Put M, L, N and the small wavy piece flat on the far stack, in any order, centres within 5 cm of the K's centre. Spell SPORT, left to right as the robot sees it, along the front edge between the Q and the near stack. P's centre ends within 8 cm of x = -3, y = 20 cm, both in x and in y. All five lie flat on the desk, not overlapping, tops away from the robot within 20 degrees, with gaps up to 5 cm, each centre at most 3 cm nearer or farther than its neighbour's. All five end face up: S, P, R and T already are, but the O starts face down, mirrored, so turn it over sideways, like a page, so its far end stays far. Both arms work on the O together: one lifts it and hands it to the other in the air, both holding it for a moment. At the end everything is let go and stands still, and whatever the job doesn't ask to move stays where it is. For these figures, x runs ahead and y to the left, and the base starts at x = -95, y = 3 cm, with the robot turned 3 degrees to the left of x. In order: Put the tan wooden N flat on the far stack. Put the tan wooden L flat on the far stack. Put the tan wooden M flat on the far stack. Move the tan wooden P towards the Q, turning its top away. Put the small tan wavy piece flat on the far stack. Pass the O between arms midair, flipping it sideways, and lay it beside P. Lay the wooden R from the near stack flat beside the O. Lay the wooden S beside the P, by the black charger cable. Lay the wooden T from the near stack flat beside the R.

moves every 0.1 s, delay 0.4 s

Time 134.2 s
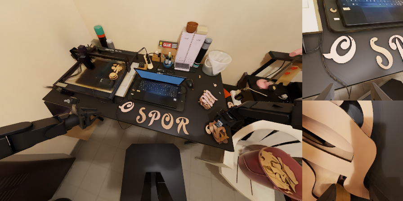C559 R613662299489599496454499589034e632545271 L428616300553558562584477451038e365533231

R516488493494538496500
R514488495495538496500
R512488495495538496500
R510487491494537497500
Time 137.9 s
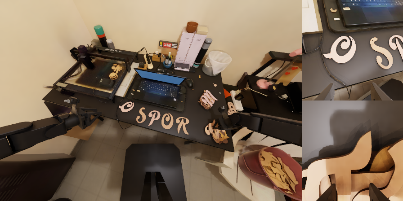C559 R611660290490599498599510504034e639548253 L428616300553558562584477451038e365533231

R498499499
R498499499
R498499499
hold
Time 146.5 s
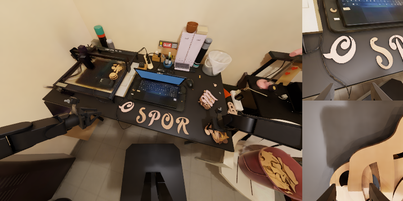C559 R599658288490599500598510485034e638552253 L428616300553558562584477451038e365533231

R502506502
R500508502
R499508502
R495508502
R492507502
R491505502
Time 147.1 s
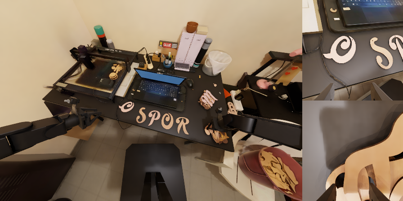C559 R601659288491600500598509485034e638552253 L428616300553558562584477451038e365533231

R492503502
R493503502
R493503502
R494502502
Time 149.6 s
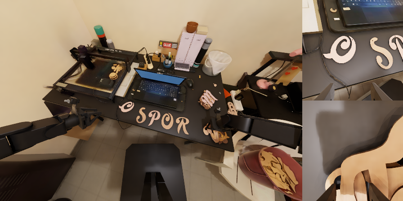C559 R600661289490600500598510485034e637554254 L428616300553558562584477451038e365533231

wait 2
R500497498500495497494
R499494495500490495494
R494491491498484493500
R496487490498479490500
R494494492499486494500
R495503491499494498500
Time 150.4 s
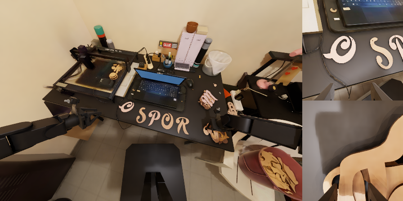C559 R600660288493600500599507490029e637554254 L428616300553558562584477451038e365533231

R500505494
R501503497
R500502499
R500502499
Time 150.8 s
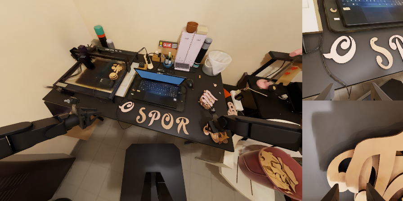C559 R598657285504600498599497511028e637553256 L428616300553558562584477451038e365533231

R500502500
R500502500
hold
hold
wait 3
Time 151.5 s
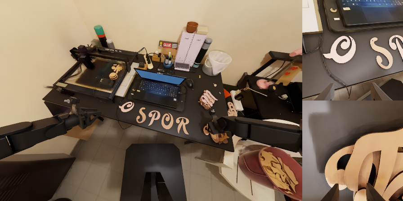C559 R598658284504600497599496512028e636553257 L428616300553558562584477451038e365533231

hold
hold
R500495500500504500500
R500490500500508500500
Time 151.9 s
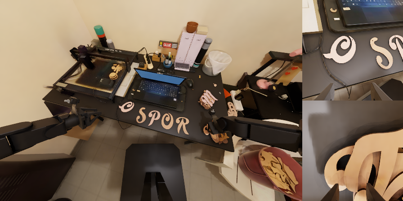C559 R598658284505600497599496512028e636553257 L428616300553558562584477451038e365533231

R502484506501515501500
R505478515502521501500
R515483524502526500500
R523489529503530499500
R529494532503532497500
R526498531502531498500
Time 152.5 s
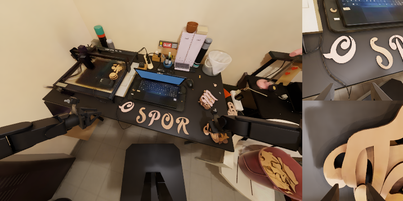C559 R599656285505600496600494496028e637553256 L428616300553558562584477451038e365533231

R514508523502519500500
R510516514501508501500
R507517502499504500500
R505513500
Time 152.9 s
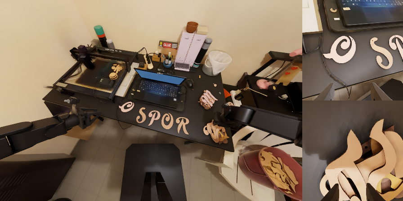C559 R607652295506600495589492456028e637553255 L428616300553558562584477451038e365533231

R501507499
R500502499
hold
hold
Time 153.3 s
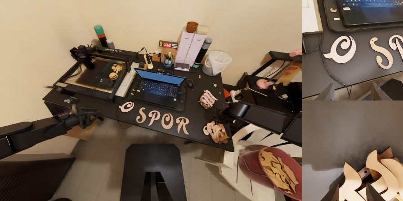C559 R611657300506600496584493446028e635557257 L428616300553558562584477451038e365533231

hold
R500500500
R501501501
R501503500
R501504500
R499504500
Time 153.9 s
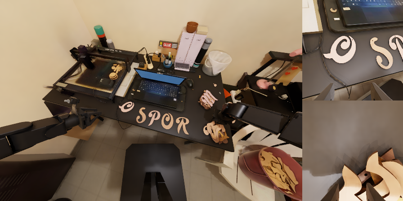C559 R611659300506600495583492445028e634559257 L428616300553558562584477451038e365533231

R498504501
R499502501
R499501500
hold
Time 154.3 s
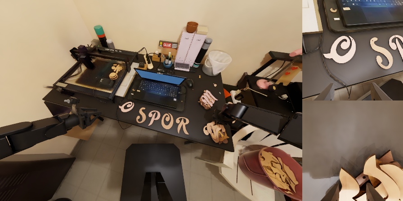C559 R611660300506600496583492445028e634559257 L428616300553558562584477451038e365533231

hold
R499501500
hold
R499502500
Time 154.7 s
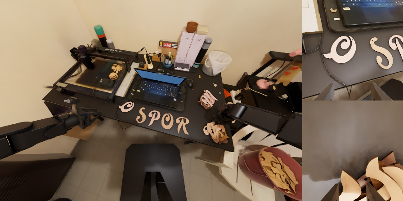C559 R611660300506600496583493445028e634560257 L428616300553558562584477451038e365533231

R500503500
R500503500
R500503500
R500502500
R500502500
hold
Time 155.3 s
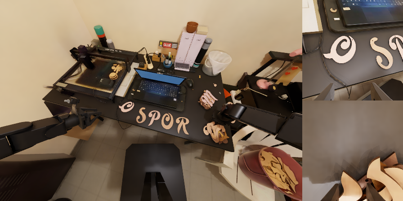C559 R611661300506600496583493445028e633560257 L428616300553558562584477451038e365533231

hold
hold
hold
R500500500500500500486
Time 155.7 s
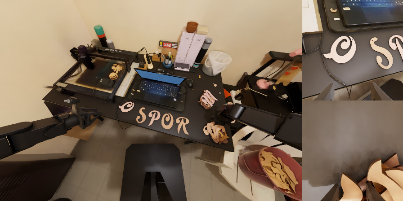C559 R611662300506600496583493445028e633561257 L428616300553558562584477451038e365533231

R501500500500500500486
R500500500500500500493
R500500500500500500495
R500500500500500500495
R500500500500500500495
R500495500500500500505
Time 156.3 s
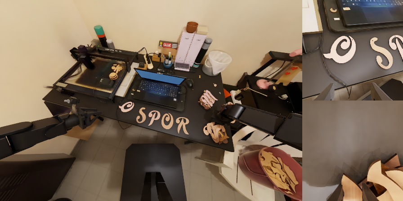C559 R611662300506600496583493445019e633561257 L428616300553558562584477451038e365533231

R500490500
R500480500
R500471502
R504470502
R505473505
R502482506
R502489504
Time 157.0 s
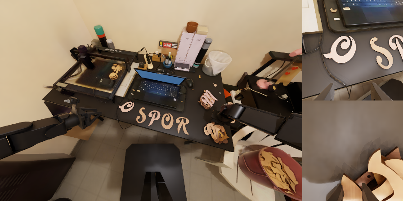C559 R609660298506600494583492445019e633560257 L428616300553558562584477451038e365533231

R504492503
R504492503
R504492503
R504492503
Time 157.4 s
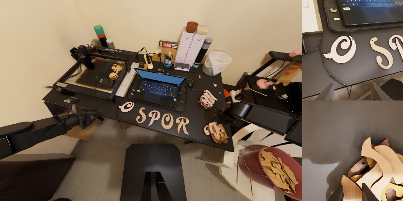C559 R610654298506600495583492445019e636556256 L428616300553558562584477451038e365533231

R504493503
R502496502
hold
hold
hold
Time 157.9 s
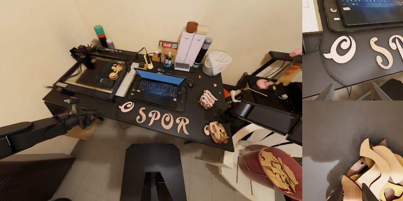C559 R610653299506600495583493445019e636555255 L428616300553558562584477451038e365533231

R493500500501501501500
R485501500502503501500
R468504499502505502500
R452509495502506504500
R436518494502505507500
R434521494502506507500
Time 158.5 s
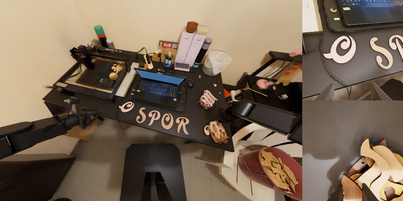C559 R610652300506600497582494443019e636556255 L428616300553558562584477451038e365533231

R456527495501504504500
R473532495499500504500
R494529495
R503524494498501498500e491514498
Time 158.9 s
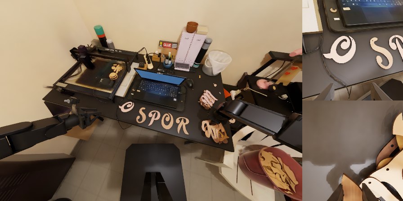C559 R596654300504600502575498434019e632564255 L428616300553558562584477451038e365533231

R499517491e493511497
R493512489497500501500
R494507494
R495506496
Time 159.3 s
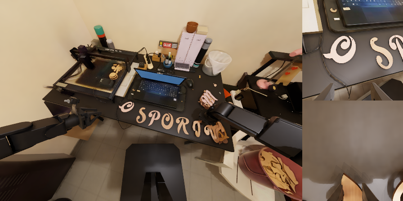C559 R588661302501600504574502433019e627573255 L428616300553558562584477451038e365533231

R495506496
R495506496
R496506496
R498504496
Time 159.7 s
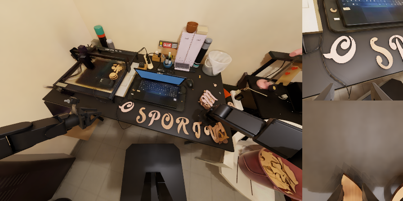C559 R588663300501600503574501433019e626574254 L428616300553558562584477451038e365533231

R499503497
R499501498
hold
hold
hold
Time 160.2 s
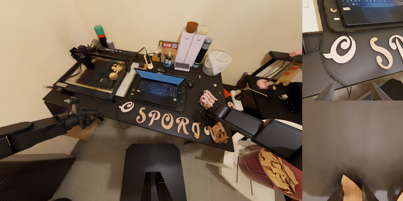C559 R587664300500600502574501433019e625575254 L428616300553558562584477451038e365533231

hold
R500500500500500499514
R500500500500500500512
R499499501500500500507
hold
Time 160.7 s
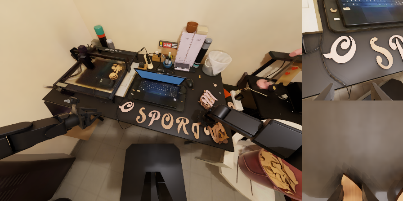C559 R587665299500600502574501433019e625575254 L428616300553558562584477451038e365533231

hold
hold
R500491500
R500482500
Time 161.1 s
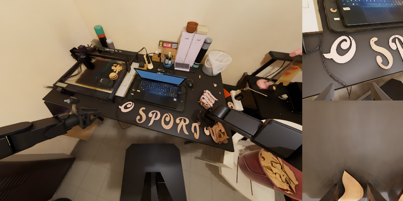C559 R587665299500600502574501433029e625575254 L428616300553558562584477451038e365533231

R507467499501496501500
R518457498502493501500
R542460493503478498500
R549468489502463498500
R558476478500460495500
R559480476500462495500
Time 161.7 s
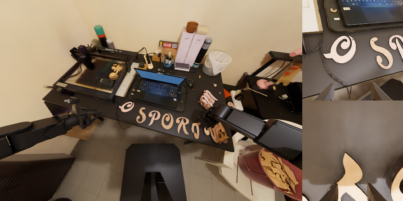C559 R587659297499600500576500435029e628571253 L428616300553558562584477451038e365533231

R551483478499467496500
R548485483499473496500
R540489490500481496500
R534491492500489496500
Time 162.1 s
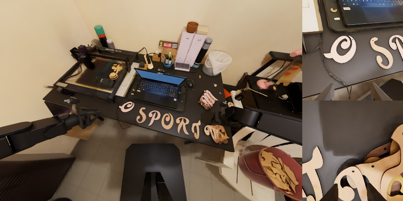C559 R603647294498600504598503482029e640548251 L428616300553558562584477451038e365533231

R520494496500495498500
R514495499
R510496500
R508496500
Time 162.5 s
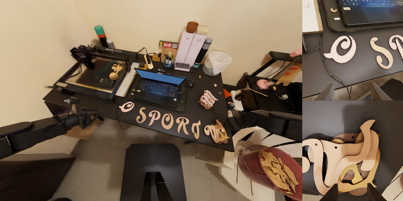C559 R616643288498600503598501520029e644535246 L428616300553558562584477451038e365533231

R509496500
R508496500
R508496500
R504498499
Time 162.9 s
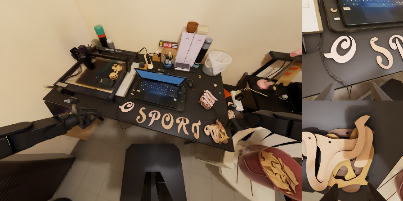C559 R618643288498600503597501523029e644534245 L428616300553558562584477451038e365533231

hold
hold
hold
hold
R499500498500495500506
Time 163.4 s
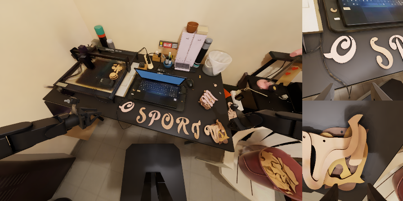C559 R620642288500600503597499523029e644533245 L428616300553558562584477451038e365533231

R499502496500490500506
R499504493500483499500
R499506490500477498500
R497508486499472499500
R497509484499468499500
R498510484499467498500
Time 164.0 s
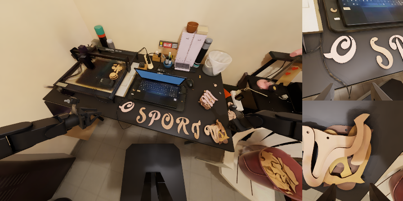C559 R619643287499600503594500534034e644532245 L428616300553558562584477451038e365533231

R496510485499467498500
R494510486499467499500
R491510486499466500500
R490513487499467500500
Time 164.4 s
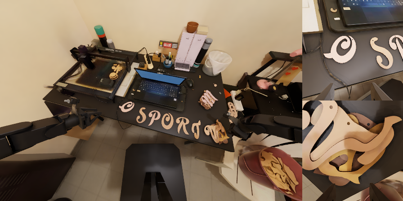C559 R618646281500600503569498572034e644533245 L428616300553558562584477451038e365533231

R486515489499467501500
R483521493499481503500
R483526496499496503500
R489525497
